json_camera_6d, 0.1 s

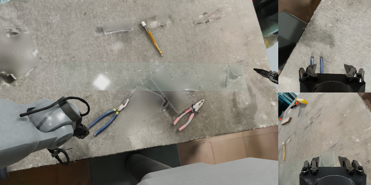R 522 -94 941, -65 -43 63, 65 12 75, 54. L -209 98 722, -10 15 98, -64 -76 5, 77. Camera 867, 16 -21 -96
{"right": {"position": [0.522, -0.094, 0.941], "rotation": [0.401, -0.893, -0.203, 0.648, 0.121, 0.752], "gripper": 0.054}, "left": {"position": [-0.209, 0.098, 0.722], "rotation": [-0.758, 0.628, -0.176, -0.644, -0.763, 0.053], "gripper": 0.077}}

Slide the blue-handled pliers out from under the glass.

{"right": {"position": [0.522, -0.093, 0.937], "rotation": [0.397, -0.896, -0.199, 0.651, 0.122, 0.749], "gripper": 0.055}, "left": {"position": [-0.209, 0.098, 0.722], "rotation": [-0.758, 0.627, -0.176, -0.644, -0.763, 0.053], "gripper": 0.077}}
